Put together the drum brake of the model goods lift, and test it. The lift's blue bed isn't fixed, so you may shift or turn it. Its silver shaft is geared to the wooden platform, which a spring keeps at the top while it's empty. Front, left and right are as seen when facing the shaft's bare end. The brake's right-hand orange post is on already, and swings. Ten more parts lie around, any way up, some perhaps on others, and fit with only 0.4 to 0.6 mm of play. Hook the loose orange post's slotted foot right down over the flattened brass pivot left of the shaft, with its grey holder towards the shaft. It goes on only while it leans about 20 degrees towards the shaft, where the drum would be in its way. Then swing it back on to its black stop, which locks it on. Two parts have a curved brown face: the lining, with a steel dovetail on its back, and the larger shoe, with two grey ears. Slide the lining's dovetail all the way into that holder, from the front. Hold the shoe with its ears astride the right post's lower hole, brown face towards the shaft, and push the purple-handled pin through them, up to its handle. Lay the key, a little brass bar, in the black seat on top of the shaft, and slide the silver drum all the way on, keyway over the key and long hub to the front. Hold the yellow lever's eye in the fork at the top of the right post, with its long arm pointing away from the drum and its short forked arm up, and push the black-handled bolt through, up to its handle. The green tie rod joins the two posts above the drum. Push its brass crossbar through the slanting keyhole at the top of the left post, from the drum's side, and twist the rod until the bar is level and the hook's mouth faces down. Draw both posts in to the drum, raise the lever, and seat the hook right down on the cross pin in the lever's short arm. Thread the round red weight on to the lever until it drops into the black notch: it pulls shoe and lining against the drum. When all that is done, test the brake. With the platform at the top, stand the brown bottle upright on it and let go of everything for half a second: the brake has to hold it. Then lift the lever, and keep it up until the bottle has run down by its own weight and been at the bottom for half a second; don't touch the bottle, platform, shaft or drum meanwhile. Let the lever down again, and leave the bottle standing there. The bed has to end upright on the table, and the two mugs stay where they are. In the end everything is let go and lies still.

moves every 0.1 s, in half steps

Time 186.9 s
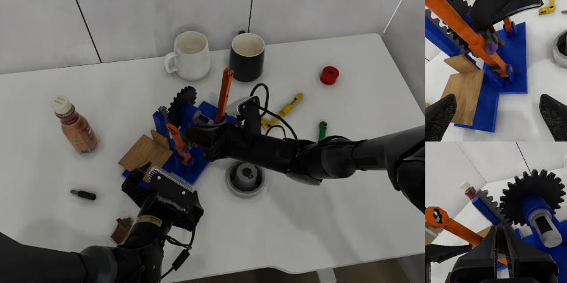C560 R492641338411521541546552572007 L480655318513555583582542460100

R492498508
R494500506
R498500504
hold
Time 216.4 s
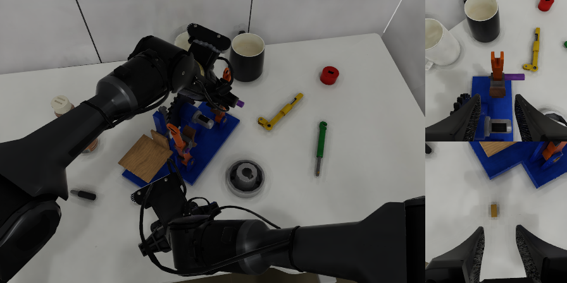C560 R485657298476589539585500552038 L502634356531584545583500444040

R488494503
R494498502
hold
hold
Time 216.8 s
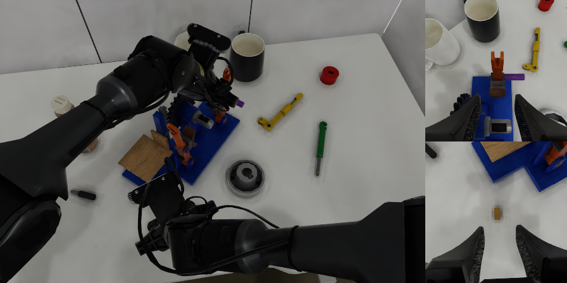C560 R484657298474588540585501553038 L502634356531584545583500444040

hold
hold
R493518510504500500500
R489534517
R485540519506500502500
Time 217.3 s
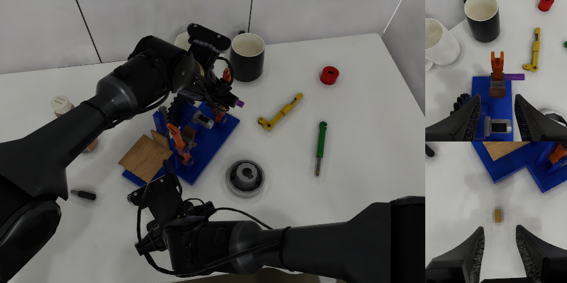C560 R483659299474588541585500553038 L502634356531584545583500444040

R487536519
R489528519
R493522520
R497518518
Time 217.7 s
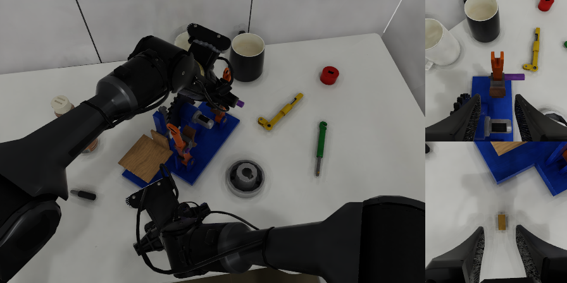C560 R481666301473587542584500554038 L502634356531584545583500444040

R497514516
R499508514
R499508514
R499510514
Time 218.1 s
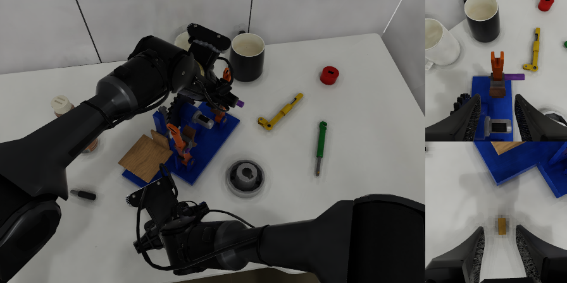C560 R480668302473587542584500554038 L502634356531584545583500444040

R497512514
R499508512
R501504510
R502500508
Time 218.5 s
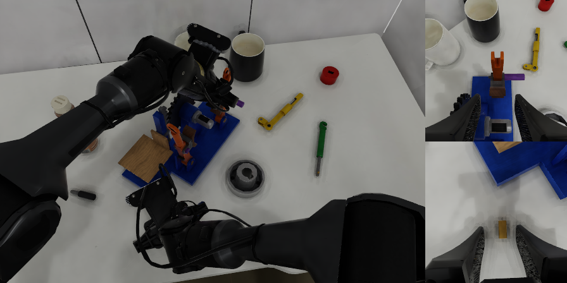C560 R480669303473587542584500554038 L502634356531584545583500444040

R502498508
R504498508
R504498508
R504500506
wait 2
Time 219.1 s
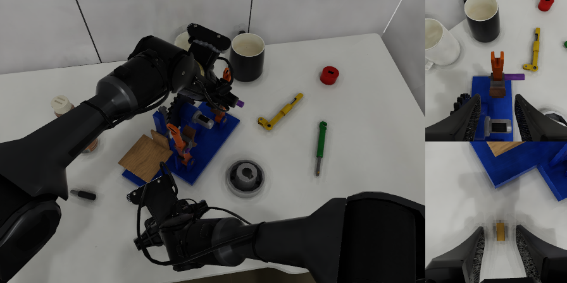C560 R480669303473587542585500553038 L502634356531584545583500444040

hold
hold
R500500500502500500462
R500500500502500500462
R500500500500500500478
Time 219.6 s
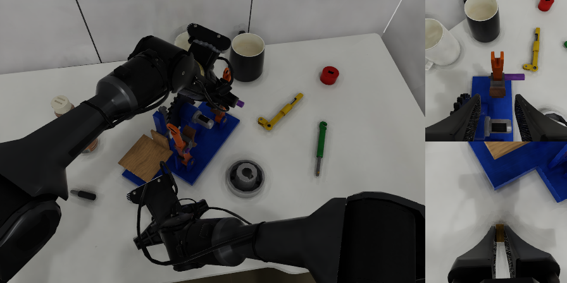C560 R480669304473586543585500553009 L502634356531584545583500444040

R502502498500500498493
R500502496500500498493
R500500498500500500493
R502484498
R502466498
R502450496498500500493
R500438496
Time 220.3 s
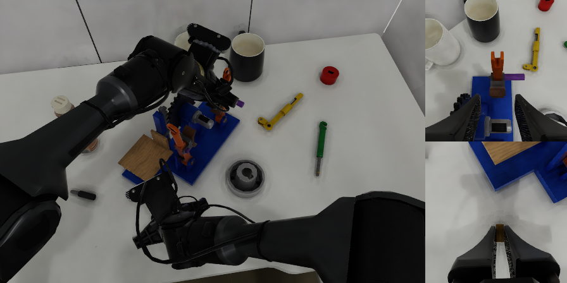C560 R480665303473587542585501553009 L502634356531584545583500444040

R500452498
R500470500
R502486500
R500490500
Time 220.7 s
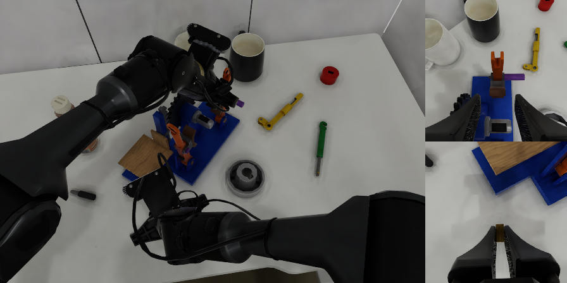C560 R480662303473587542585501553009 L502634356531584545583500444040

R500490500
R500490500
R500490500
R498492500
R498496500
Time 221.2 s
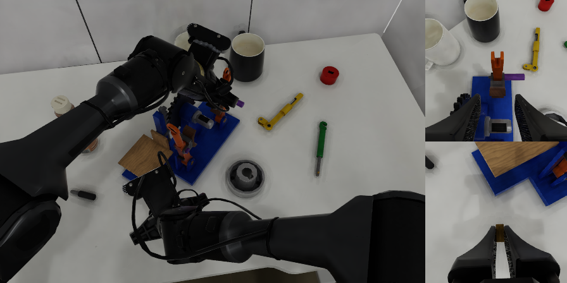C560 R480661304473587542585501553009 L502634356531584545583500444040

hold
hold
hold
R525474523498498496493 L467468508508498498522
R549448549498496492493 L435438516514496499522
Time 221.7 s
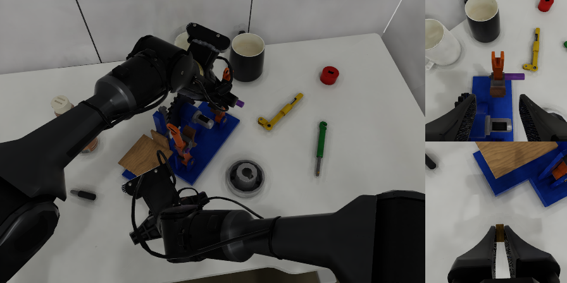C560 R481658305473587541584500554009 L500632356531583546583501444056

R563438558497494490492 L417432519516494499531
R567442558495496490492 L409440523516492499521
R561452549495494490492 L413456519514494501510
R540470532496494494493 L443478511508496500500
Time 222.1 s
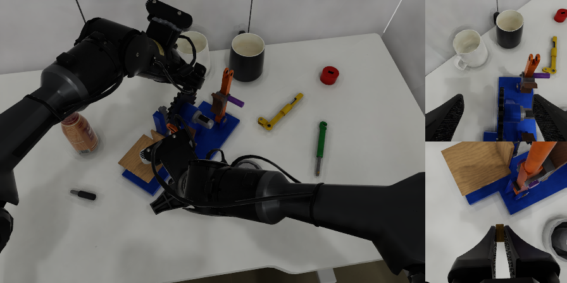C560 R491648313477589538583497556009 L485622360528579554585506448081

R536468532494492496493 L446484507508496502517
R540462536494490498493 L436486504508496502517
R550452543492486496492 L420484506508494502509
R536464534494490498492 L438486507508496502500
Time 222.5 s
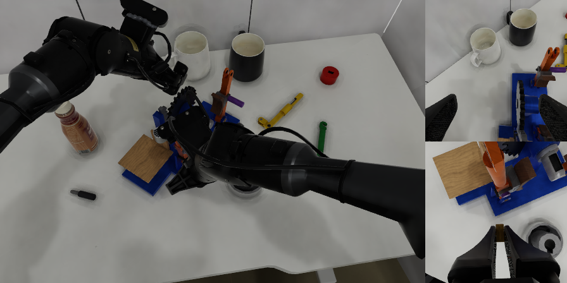C560 R497642319476591534579498561009 L475620360525578557586510450098

R530464536494486500492 L438492505506494502500
R528464542494480502492 L432496500506494504500
R531454550494474504492 L420498498506494506500
R524466539496482504492 L440498499504494504500
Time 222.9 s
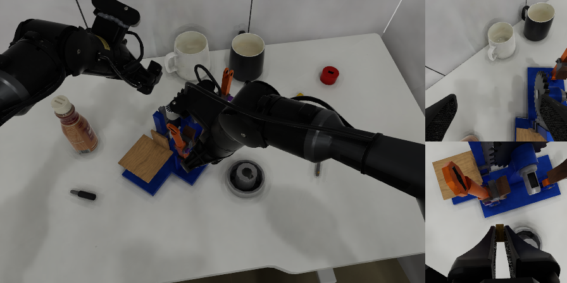C560 R501635326472592527572501569009 L463619360520578560587514452098

R511474549496480506492 L459498478502494502500
R500480564495474510493 L474500457500492502500
R496486566495474510492 L479500451498492502500
R492508570496476508492 L493500442498490504500
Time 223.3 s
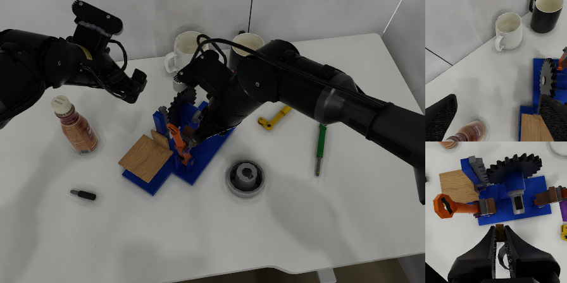C560 R501630336464591522562506578009 L458619354516579560588516456098

R488526569496480506492 L510504430496490504500
R484538573498480506492 L521510417494488506500
R489532551498488504492 L513510439496490504500
R494532530498494502492 L507518438496488506500
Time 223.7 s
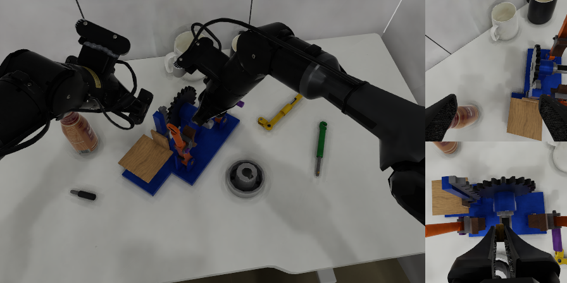C560 R499634345459590517554508584009 L461619343511580559590518460098

R499530512 L504526432498484508500
R500534508 L507532418495482510500
R501528510 L503524440498486508500
R503524510 L505532446505482510500
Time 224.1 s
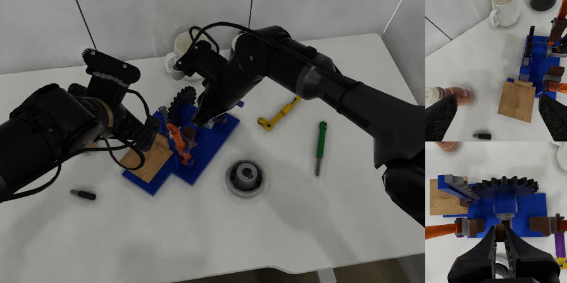C560 R498637346459590516552509585009 L462622332502581559592522466098

R504520508 L511544447511478515500
R504518508 L513548447513478515500
R504518506 L528550465519482513500
R504516506 L543552482525486513500
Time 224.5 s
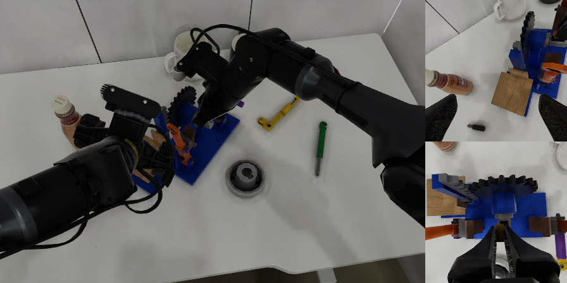C560 R499638346459590516553509584009 L467628325491575566592531477098

R504510504 L551556491527490512500
R502504502 L556556495526496509500
L558554499524500507500
L558552499522504505500
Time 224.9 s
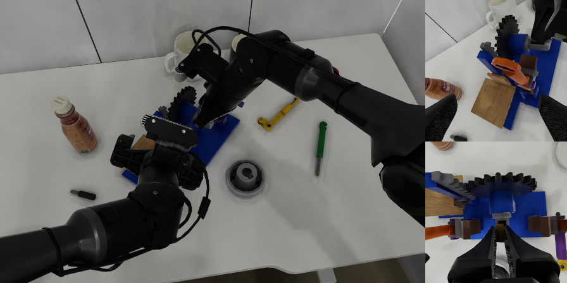C560 R499639347459590516554509584009 L478637324488564576591537483098

L540540498516502505500
L532534498512504503500
L526532495510502503500
L524530495508504502500
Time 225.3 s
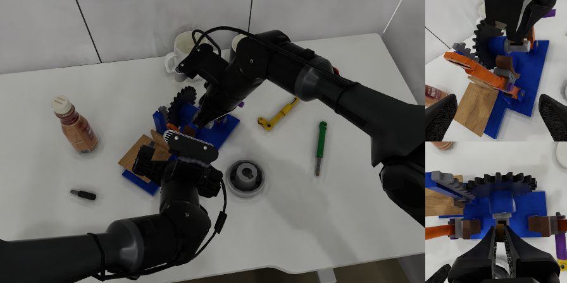C560 R499639347459590516554509584009 L485642324490559580591539482098

L520528495508504502500
L516522497506502502500
L512518497506502502500
L508516496506500504500
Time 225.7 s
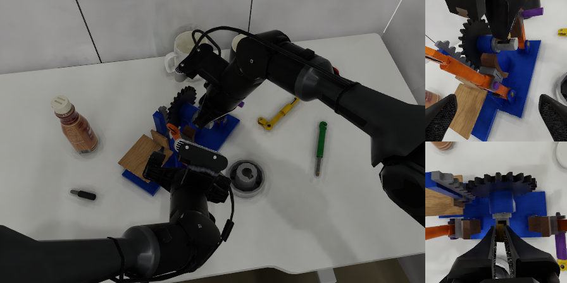C560 R499639347459590516554509584009 L488645323492558581590539481098

L508514498506500502500
L508514498
L510512501506502502500
L506506500
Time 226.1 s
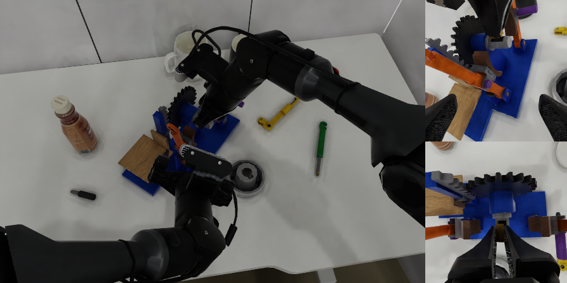C560 R499639347459590516554509584009 L490647323493557582590539481098

hold
hold
L496502500
L496502500
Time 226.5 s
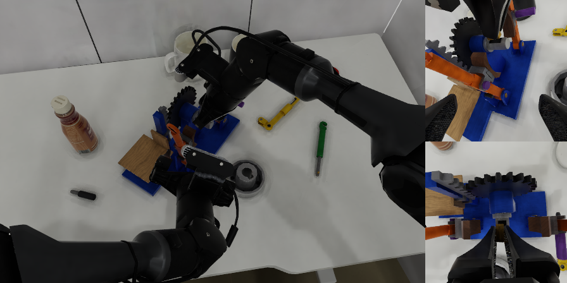C560 R499639347459590516554509584009 L491647323493555583590540481098

L496502500
hold
hold
hold
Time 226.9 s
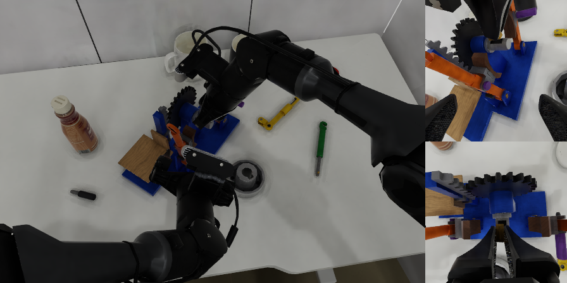C560 R499639347459590516554509584009 L490647323493555584590540481098

hold
R500504500
R498508500500500502493
R498510502
R498508502
R500506502
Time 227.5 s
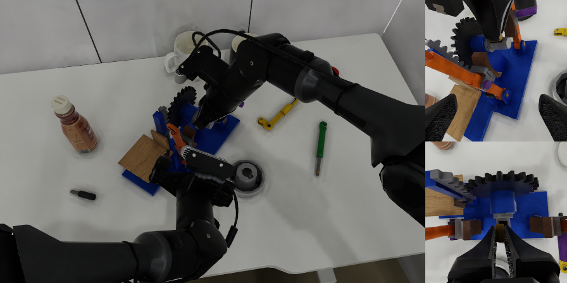C560 R499640346458589516553510584009 L490647323493555583589541481098

R502508502
R500508502
R498504504
R496504504
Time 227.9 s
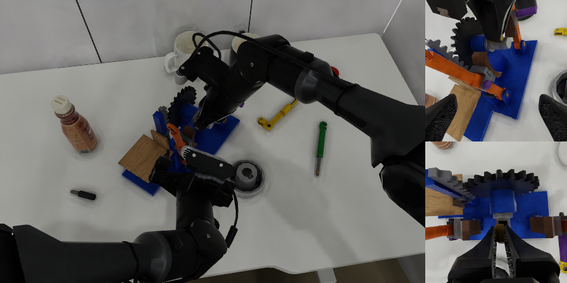C560 R499641346458589516553510584009 L490648323493555583589541481098

R496504504
R494502506
R492502506
R494502506
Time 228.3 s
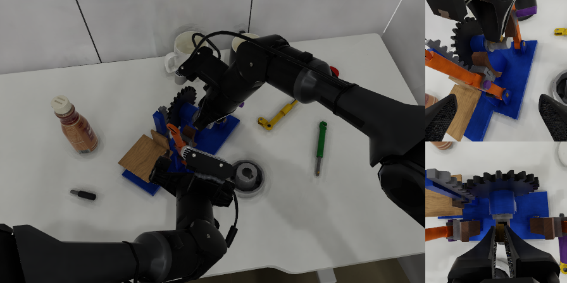C560 R499641347458589516553510584009 L490648323493555583589541481098

R498502506
R500502506
R500502508
R502504508
R504504508
R502504504
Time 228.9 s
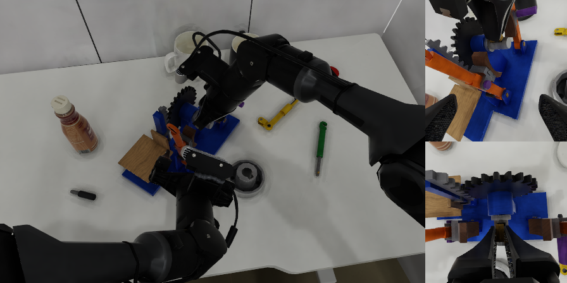C560 R499641347458589516553510584009 L490648323493555583589541481098

R498504502
R498504500
R498504502
R498504502
R498504502
R498504502
R498504500
R498504500
R498504500
R498504500
hold
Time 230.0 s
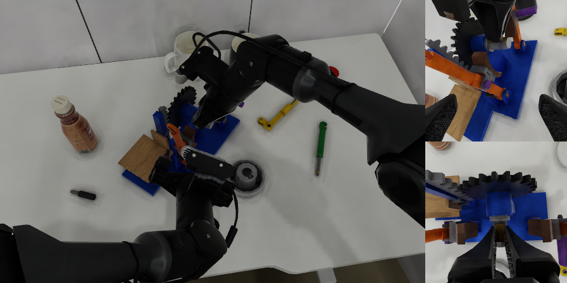C560 R499642348458589516554510584009 L490648323493555583589541481098

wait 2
R500498500500500500519
R500500500500500500519
R500498500500500500513
hold
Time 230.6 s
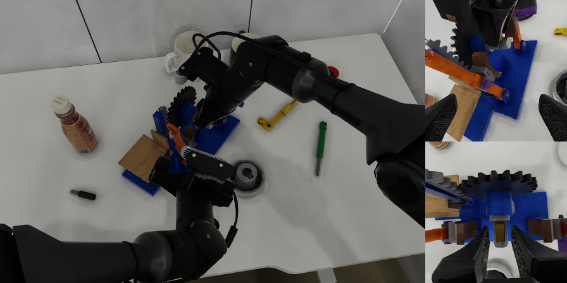C560 R499642348458590516554510584026 L490648323493555583589541481098

R500496500
R500496500
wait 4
L478480495500496498500
L459458490498494496500
L445442485500492494500
R512472495 L423430482498490492500
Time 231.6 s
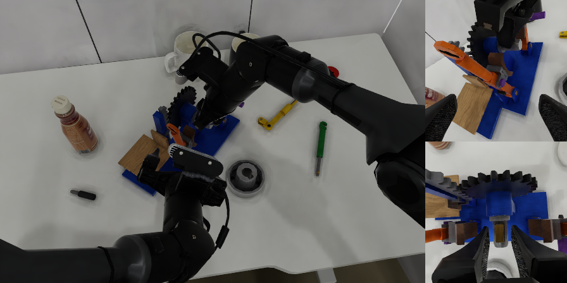C560 R499642348458590516554510584026 L485641321493555583590539483098

R525446491 L405426475498488492500
R528444471502502504508 L403434473498486492500
R526456457506506508508 L409446473496488494500
R523476445505508512505 L417456475496488494500
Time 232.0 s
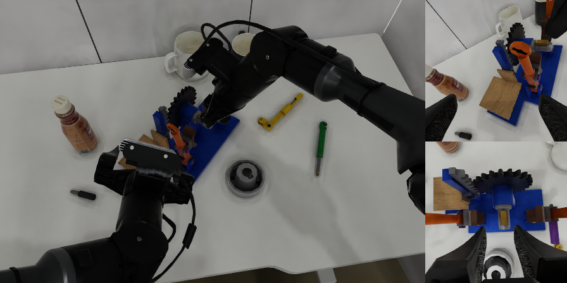C560 R502633344457589518554509584033 L472631317490555583593535487098

R519502437507514516514 L419462472496488494500
R520518431507518518514 L420466470496488492500
R516526427509518521507 L420470468496488492500
R524536433511522519514 L420474466494490492500
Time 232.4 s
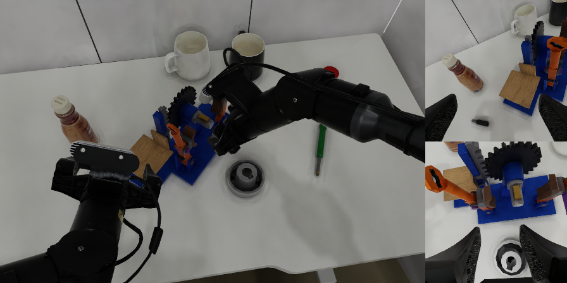C560 R507635331451583526560511579050 L459625312488556582595531493098

R529542442513524517514 L418478461495488490500
R535546450513526515507 L420482462495490490500
R542552460515526511512 L420488458495490490500
R548554467518528509512 L422492454493490488500
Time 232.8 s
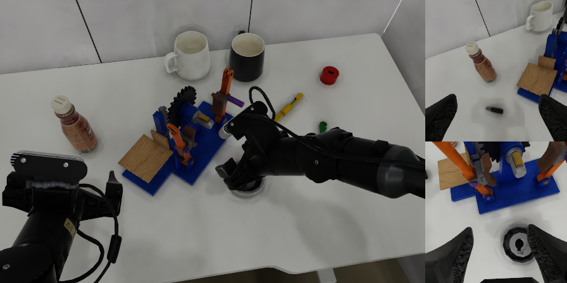C560 R514643322450578538570511571068 L446621305487559580597525498098

R552554473518528507506 L425494452493490488500
R549550483520524503500 L429498446493490486500
R536532492516516499500 L454500461495494490500
R542532498518520495500 L454502459495494488500
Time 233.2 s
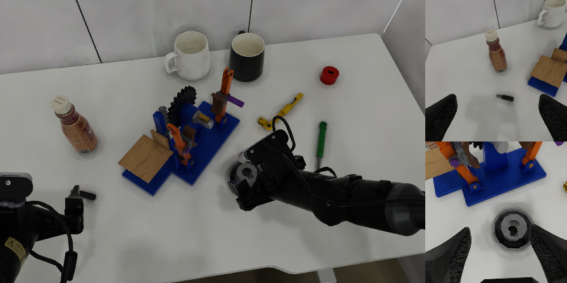C560 R520650318453573550578507562071 L435620298487561578598518502098

R552540497518522493500 L450502455497494486500
R540534496514514493500 L447504439497496482500
R526524497506508494500 L450502429497498478500
R512514499 L456502427499498478500
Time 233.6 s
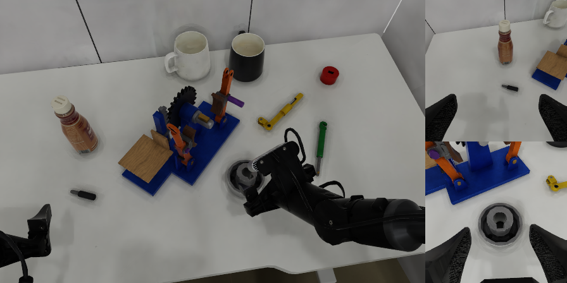C560 R525652318458570558582501557071 L426620288491562578600507506098

R508512496 L470508432495500480500
R508512496 L485496447505500486500
R508514496 L495486444511502487500
R508512496 L503474442521504485500
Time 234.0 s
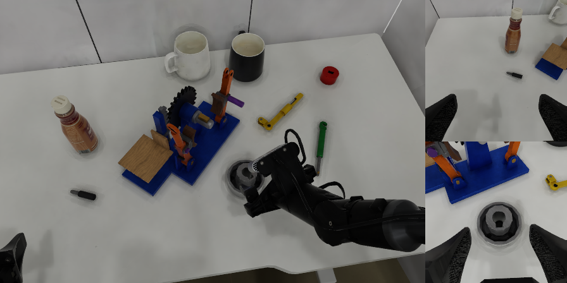C560 R526653318459570559582501557071 L421621277493564577599499510098

R504508496 L512472457521508487500
L516466471518504493500
L513462479514498499500
L513456481516496501500
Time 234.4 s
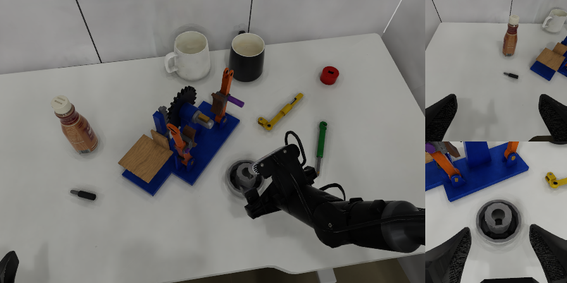C560 R526654318460570559583500556071 L421618271494559581599495511098

L515456487516500501500
L515458491516500499500
L510462493514500501500
L510464493514500501500
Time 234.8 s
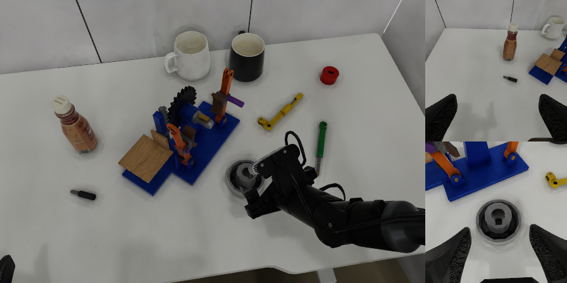C560 R526654318460570559583500556071 L423615269492555583599495512098

L508466492512500501500
L508466492512498501500
L508468494512500501500
L508472496512500501500
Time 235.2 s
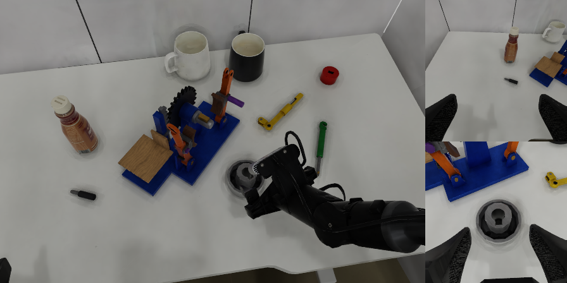C560 R526654318460570559583500556071 L423613268490553584599496514098

L506476500510502499500
L506480500508502498500
L506480502508502498500
L506480502508502498500
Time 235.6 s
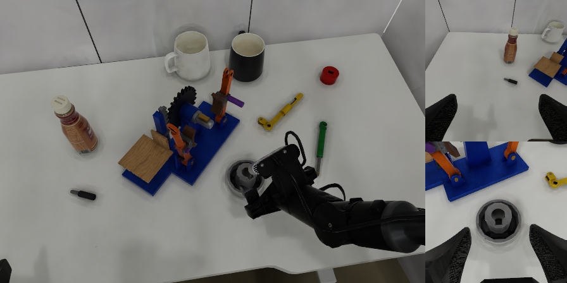C560 R526654318460570559583500556071 L423612268490553584599496514098

L504480502508502500500
L504482502508502500500
L504486502506500500500
L502490502
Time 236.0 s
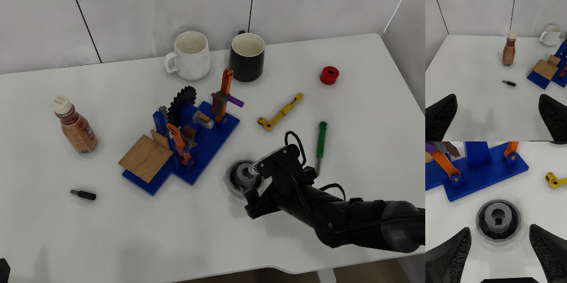C560 R526654318460570559583500556071 L424611268491551586599495513098

L502494502
hold
hold
hold
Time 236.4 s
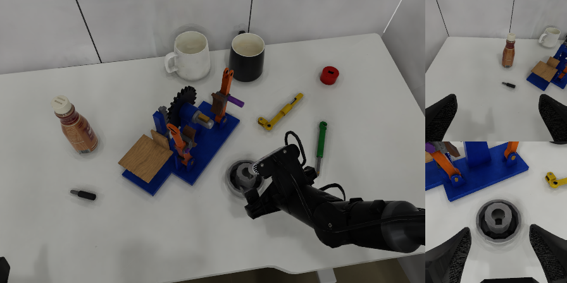C560 R526654318460570559583500556071 L424610268491550586599495513098

hold
hold
R491514516502500500485
R484524527502500500485
R478526533502500502492
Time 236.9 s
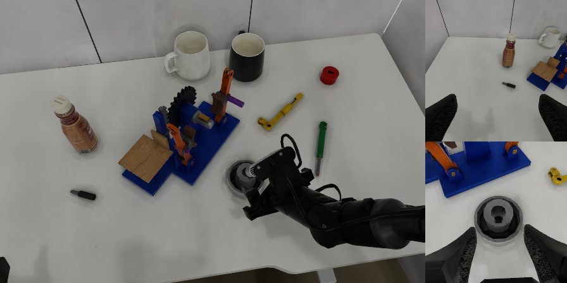C560 R525658318461572558582499557058 L424610268491550586599495513098

R476516535
R478508535
R482506531
R484504527
